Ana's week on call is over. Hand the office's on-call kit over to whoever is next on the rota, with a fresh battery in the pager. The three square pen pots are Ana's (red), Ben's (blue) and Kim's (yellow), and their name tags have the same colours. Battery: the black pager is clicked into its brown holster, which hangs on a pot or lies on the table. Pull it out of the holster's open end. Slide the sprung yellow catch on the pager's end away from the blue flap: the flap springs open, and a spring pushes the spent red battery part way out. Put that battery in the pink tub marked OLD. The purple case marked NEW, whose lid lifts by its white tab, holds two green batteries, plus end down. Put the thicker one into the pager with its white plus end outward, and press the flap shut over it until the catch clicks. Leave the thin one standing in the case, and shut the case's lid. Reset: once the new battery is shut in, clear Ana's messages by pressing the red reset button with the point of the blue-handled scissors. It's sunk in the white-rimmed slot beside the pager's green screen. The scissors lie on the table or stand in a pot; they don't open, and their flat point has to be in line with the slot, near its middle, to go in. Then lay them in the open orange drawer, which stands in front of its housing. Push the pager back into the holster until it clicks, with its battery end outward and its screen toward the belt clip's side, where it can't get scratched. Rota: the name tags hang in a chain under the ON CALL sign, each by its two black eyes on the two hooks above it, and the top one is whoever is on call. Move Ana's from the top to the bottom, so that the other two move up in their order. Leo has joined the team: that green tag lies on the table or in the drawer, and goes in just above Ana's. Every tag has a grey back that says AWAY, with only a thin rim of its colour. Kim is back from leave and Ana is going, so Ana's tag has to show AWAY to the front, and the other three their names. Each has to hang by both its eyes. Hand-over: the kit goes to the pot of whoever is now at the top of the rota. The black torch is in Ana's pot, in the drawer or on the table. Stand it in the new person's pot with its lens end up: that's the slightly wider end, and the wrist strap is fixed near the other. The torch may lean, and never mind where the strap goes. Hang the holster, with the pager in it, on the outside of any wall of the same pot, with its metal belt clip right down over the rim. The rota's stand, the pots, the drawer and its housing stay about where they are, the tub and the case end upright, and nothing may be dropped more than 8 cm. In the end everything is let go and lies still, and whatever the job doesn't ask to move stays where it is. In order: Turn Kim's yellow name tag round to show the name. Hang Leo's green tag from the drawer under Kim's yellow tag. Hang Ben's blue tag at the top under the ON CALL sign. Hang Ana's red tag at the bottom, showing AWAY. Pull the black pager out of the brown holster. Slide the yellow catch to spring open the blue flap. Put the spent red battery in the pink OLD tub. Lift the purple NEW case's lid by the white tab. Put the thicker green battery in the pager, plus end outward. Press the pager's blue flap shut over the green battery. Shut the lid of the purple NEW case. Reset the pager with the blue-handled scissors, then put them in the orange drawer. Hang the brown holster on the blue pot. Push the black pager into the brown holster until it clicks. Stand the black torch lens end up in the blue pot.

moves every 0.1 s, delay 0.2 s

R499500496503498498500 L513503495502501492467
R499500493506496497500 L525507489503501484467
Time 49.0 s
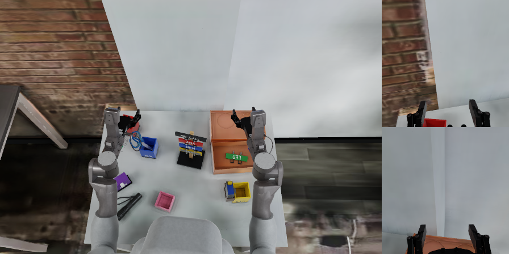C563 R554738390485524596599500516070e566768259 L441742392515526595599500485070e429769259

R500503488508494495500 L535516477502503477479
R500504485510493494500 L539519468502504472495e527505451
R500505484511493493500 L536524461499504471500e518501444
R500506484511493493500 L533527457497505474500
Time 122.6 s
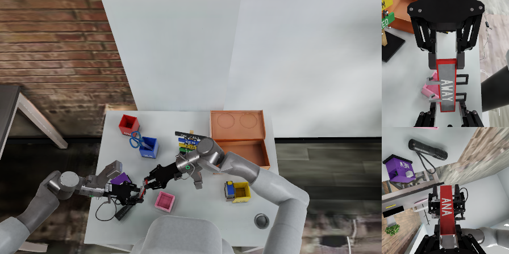C563 R462746317415544472513466407024e586733300 L457763310584554497517470406037e367692245

L500501500500499500463
L500500500500499500463
L500500500500500500476
L499500500500500500477
L499500500500500500477
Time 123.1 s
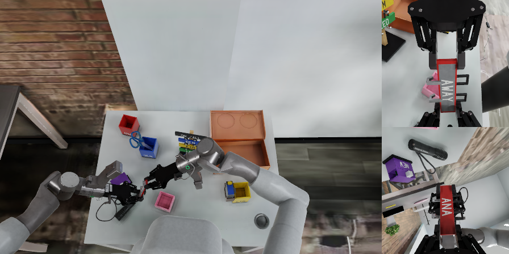C563 R462746317415544472514466407024e586733300 L458764310584554498517470406023e367692245

L499500500500500500477
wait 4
R500500500500500500526
R500500500500500500526
R500500500500500500521
R500500500500500500505
hold
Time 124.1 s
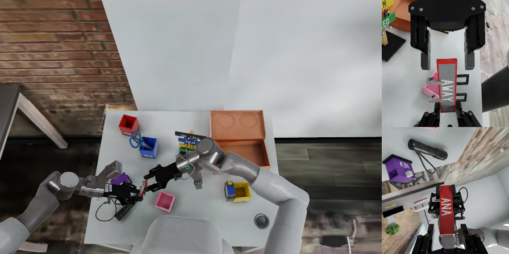C563 R462746317415544472514466407047e586733300 L457764310584554498517470406023e367692245

hold
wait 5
R508497503500500500523
R515493505500500500523
R530492508494506501515 L501499502494493495490
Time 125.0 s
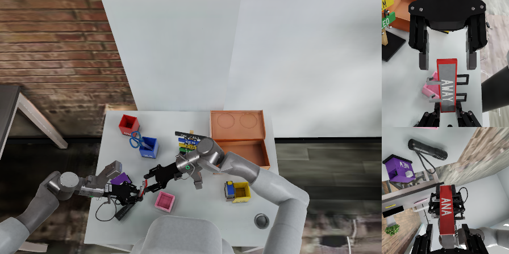C563 R463746317415544471514466407056e588733298 L457764310584554498517470406023e367691245

R542494508488510502500 L502499503488486489490
R551505508479517501500 L506505506486483487490
R554510506472522501500 L512508510485483487490
R555511504470523499500e544496449 L520509512484483487490
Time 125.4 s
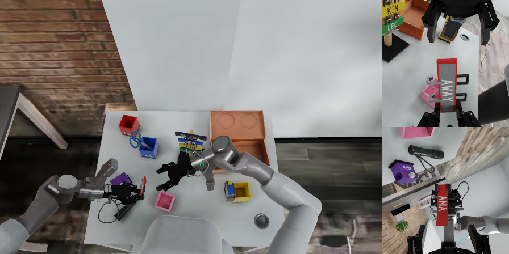C563 R478743320410537477502450413070e599733290 L459763312590543506527455415023e367693245

R554510503469522498500e542482453 L523510513484483488490
R552508503470520497500 L527510513484483488490
R549507503470519496500 L530510514485483487490
R546504502470519496500 L533511515485483487490
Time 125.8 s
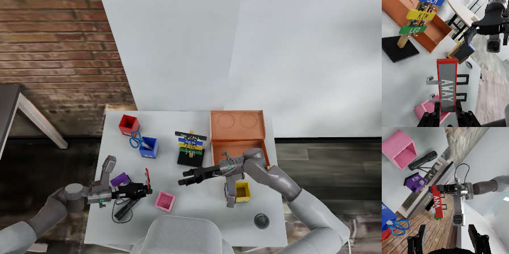C563 R499745322405531491479418447070e614729272 L468766319593529523537432437023e367701248

R545503502470518495500 L534511517485482488490
R544505501469517495500 L535510517485482488490
R542504501469516495500 L535510518485482488490
R540505501468515494500 L535510518485482489490
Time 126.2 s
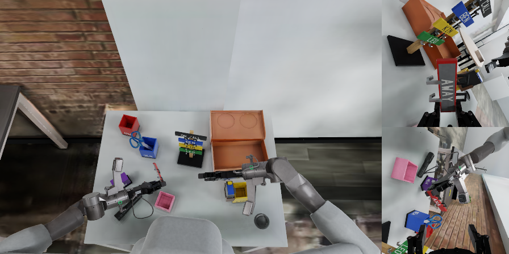C563 R516746323406533501467406497070e624717259 L480771327588521543538415464023e370717251

R539505502468515494500 L535509519486481489490
R537507501467515495500 L535508519486481489490
R536509500467515495500 L535509519486480490490
R533514499466514496500 L533509520486480492490
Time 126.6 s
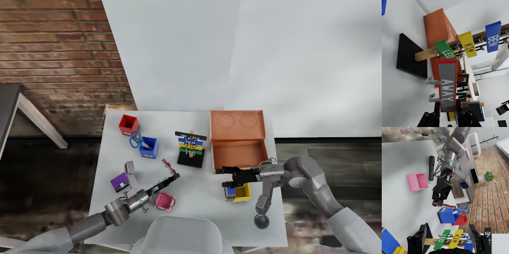C563 R532747323409541502466420548070e627706252 L493776336575520562531405493023e379737253

R531517498466513496500 L532508519485480492490
R528525497465513497500 L529506520486479493490e557548502
R525530496465513498500 L527505521487478494490e563542505
R520537494467512499500 L521504518487479496490
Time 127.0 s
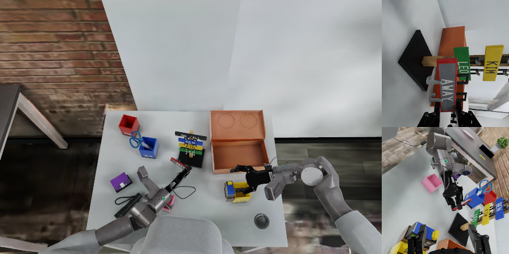C563 R544754322411546498476456586070e627704250 L504781345556529578521404521023e397756256

R515540494471511500500 L517503515489482498490
R509532495479507500500 L511498512493488499490
R505523496487504500500 L508499507495492499490
R501511498494502501500 L503499505498496500490
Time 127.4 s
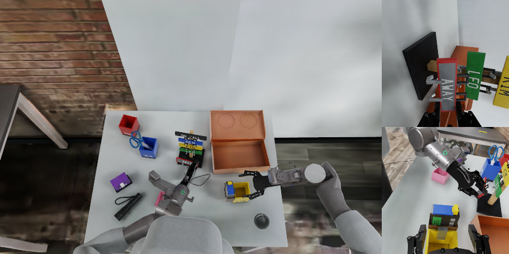C563 R551768320411545493489495599070e627707252 L510783350535541584510409540023e416766259

R500505498 L502499502
hold
hold
hold
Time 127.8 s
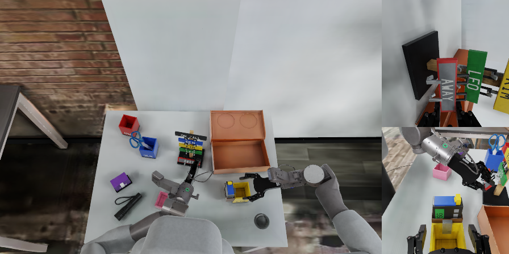C563 R552771320411544492491499600070e627708253 L511783351532543584508410542023e420767262

L501500506499500500490
L502501510497500500490
L502499509
L502500507
L502503506
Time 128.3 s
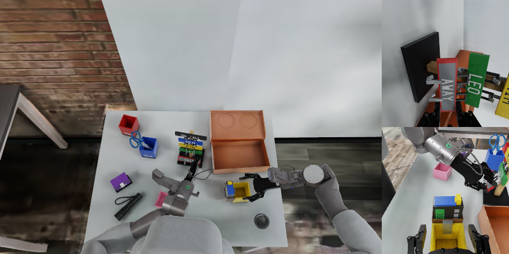C563 R551771319410544492491500600070e627709253 L511783354532545583508411545023e421767263

L501502505
L501503503
L501505501
L501507501
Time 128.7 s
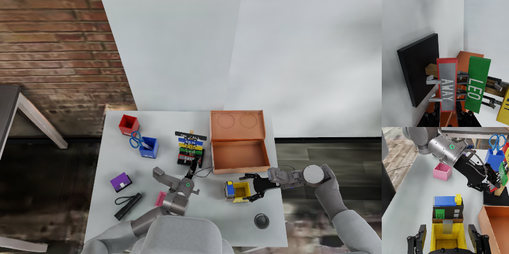C563 R551771319410544492491500600070e627709253 L512784355532545583508411545023e422767263

L501508502
L501505502
hold
hold
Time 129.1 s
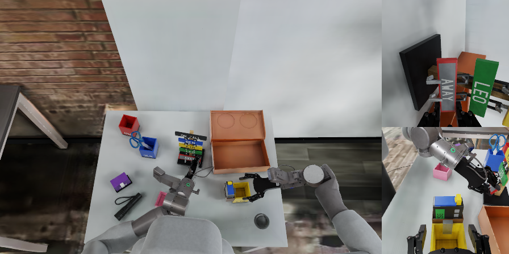C563 R551771319410544492491500600070e627709253 L512786356532545583508411545023e422767263

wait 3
L500500500500501500515
L500500500500501500515
L499500500500500500513
hold
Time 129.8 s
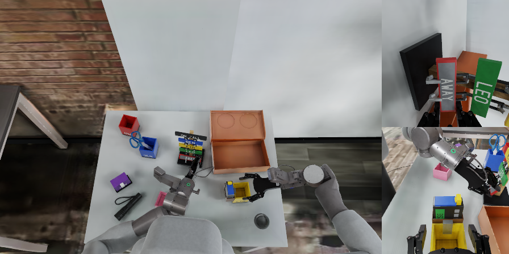C563 R551771319410544492491500600070e627709253 L512787356533545583508411545035e422767263

hold
hold
hold
hold
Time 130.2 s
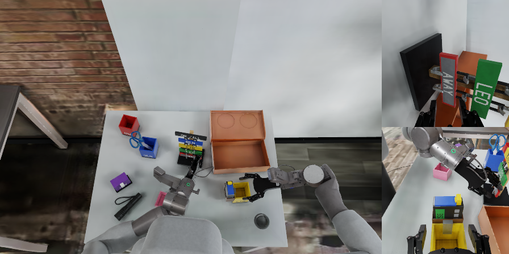C563 R551771319410544492491500600070e627709253 L512787356533545583508411545037e422767263

hold
hold
hold
hold
